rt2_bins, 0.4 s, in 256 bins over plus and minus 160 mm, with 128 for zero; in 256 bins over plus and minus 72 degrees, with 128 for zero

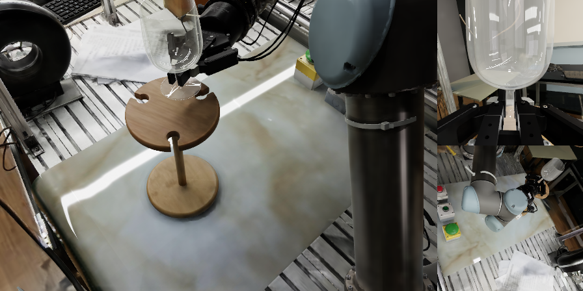R 494 158 317, -39 92 2, 92 39 -9, 12. Camera 130 396 709, 45 -40 -80, -65 -76 1

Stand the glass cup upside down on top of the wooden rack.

0 128 128 120 128 129 128 254
